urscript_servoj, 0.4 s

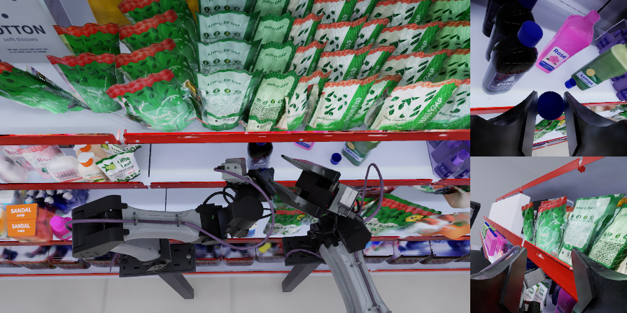R joints 12 8 7 65 -37 29, 91 -90 386, 21 66 72, 80 -54 27, 53. L joints -84 69 31 22 -61 -47, 171 -74 199, 92 -36 -13, -24 -80 54, 30. Camera -232 28 1178, 42 -3 -91, -7 -100 0
servoj([0.2178, 0.1442, 0.1249, 1.1370, -0.6448, 0.5034]) # right
rq_move(101) # right
servoj([-1.4658, 1.2052, 0.5447, 0.3826, -1.0729, -0.8243]) # left
rq_move(167) # left

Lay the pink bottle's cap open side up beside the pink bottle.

servoj([0.2170, 0.1349, 0.1250, 1.1275, -0.6693, 0.5121]) # right
servoj([-1.4226, 1.4609, 0.5624, 0.5269, -1.0639, -0.7827]) # left
rq_move(255) # left
